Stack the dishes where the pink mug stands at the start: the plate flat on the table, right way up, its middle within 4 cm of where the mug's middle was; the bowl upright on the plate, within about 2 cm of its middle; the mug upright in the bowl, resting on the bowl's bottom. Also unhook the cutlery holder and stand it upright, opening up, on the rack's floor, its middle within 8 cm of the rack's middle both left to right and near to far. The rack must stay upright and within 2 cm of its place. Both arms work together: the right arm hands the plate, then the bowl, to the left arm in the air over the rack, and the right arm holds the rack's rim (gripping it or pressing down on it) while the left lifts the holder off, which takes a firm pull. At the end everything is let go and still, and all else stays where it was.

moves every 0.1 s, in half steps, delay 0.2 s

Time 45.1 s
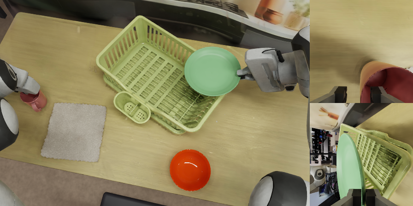C569 R554682346418556515555583488005e554601239 L364730351506600499597494478029e407605271

R332480538505506503495 L623400521489498468500
R335480539503504503495 L647410528488496462500
R344480537503504503495 L656418530487496460500
R355480537503504503495 L654422533487496460500
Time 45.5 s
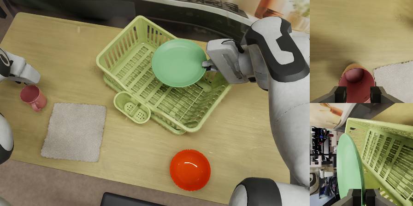C569 R527682353419556515555583488005e546600240 L379714354521598496595478477029e410600264

R392482529503504503495 L652422531485496460500
R423486523503504505495 L650422531485496460500
R461488517503504505495 L648420532485496458500
R486488513504504507495 L648420534485498458500
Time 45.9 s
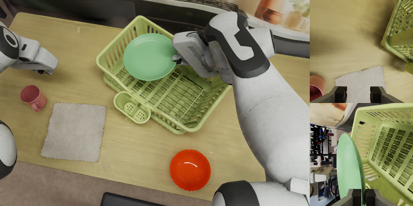C569 R507681357419557515556582488005e541600241 L404702358542590492588457479029e413597261

R496490511504504507495 L648420534485498458505
R498488511504502507495 L648422534485498460505
R498488511504502507495 L648422534483498461500
R498488511503502505495 L649424536483498461500
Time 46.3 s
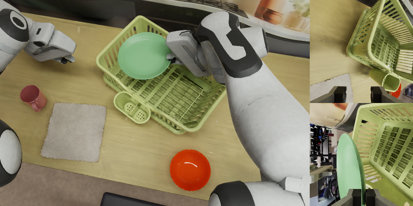C569 R506681358419557516556582488005e540600242 L427689362562577488575437480033e415597261

R498488509503500505495 L640430535484498463500
R499492506 L630438536484498465500
R499494504 L599458532484500473500
L569474528486500481500
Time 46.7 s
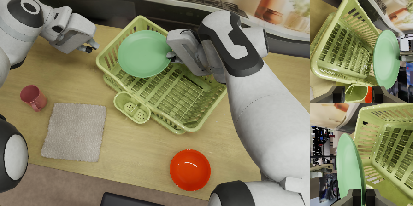C569 R506680359419555518554583487005e540600242 L450676365577562485560422483033e418597262

L536490523487500488500
R497500497 L514500519489500494500
L505504515491500496500
L503506514491500498500
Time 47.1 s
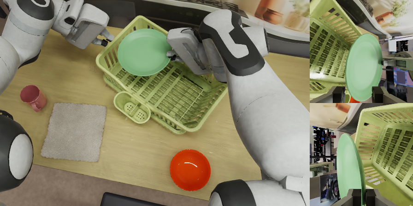C569 R506680359418555518553584488005e541600242 L459672367582556484554417485033e419598263

L503506514492500500500
L503506512492500500500
L501506512492500500500
L500506508
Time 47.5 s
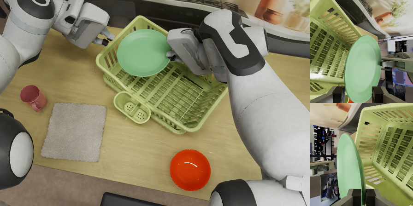C569 R506680359418554517553584489005e541600242 L459672367582555483553416486033e419599265

L499504506
hold
hold
L501498496
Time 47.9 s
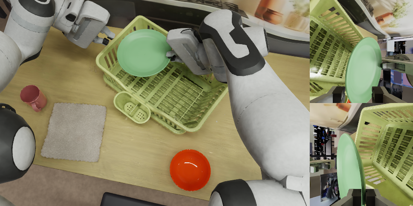C569 R506680359418554517553584489005e541600242 L459673369582553481552415489033e418600267

L501498496
L499500494
L499500494
L497500495
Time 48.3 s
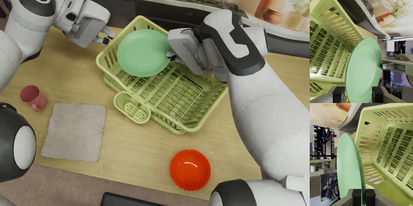C569 R506680359418554517553584489005e541600242 L459673369582554481552416489033e418600267

L499500494
L499500496
L499498496
L503516495501500496500
L505532495502500489500
L517552494503500485494
L530566496504500481494
L540562498505498485500
L549554500506496489500
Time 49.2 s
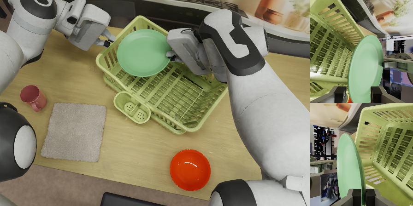C569 R506680359418554517553584489005e541600242 L460677367584551480550414489023e419601268

L544538503507496492500
L536526505507496494500
L522516508505496497474
L512512508505496497474
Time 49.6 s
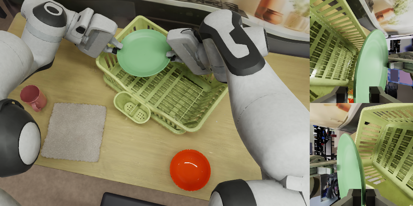C569 R506680359418554517553584489005e541600242 L466683366585548479547412489026e419602270

L506512509505496497489
L506510509505496497494
L506510509505496497494
L506510509505496497494
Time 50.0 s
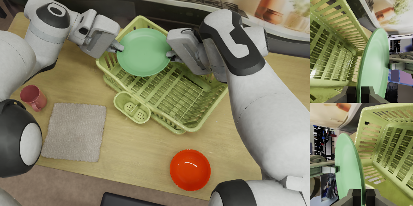C569 R506680359418554517553584489005e541600242 L467683366585548479547412489006e420602270

R500500500500502500524 L506508507505496495494
R500500500500502500524 L505506505503498495494
R500500498500500500520 L505504503
hold
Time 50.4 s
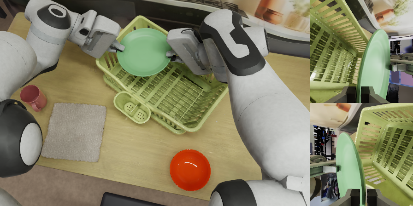C569 R506680359418554517553584488029e541600242 L468684367586548482546412488006e420602270

L496498501
L494496501
L496496501
hold
